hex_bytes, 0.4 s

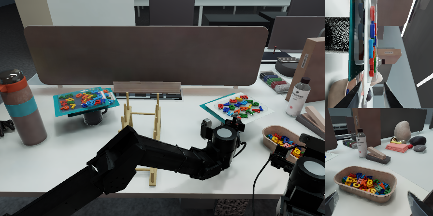R 391 428 417, 61 8 79, 79 1 -61, 88. L 256 459 597, 49 -2 87, -1 -100 -1, 28. Camera 581, 0 55 84, 100 0 0

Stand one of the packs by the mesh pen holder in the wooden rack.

80080080080080080000080680180A7F37FA7F6FFF
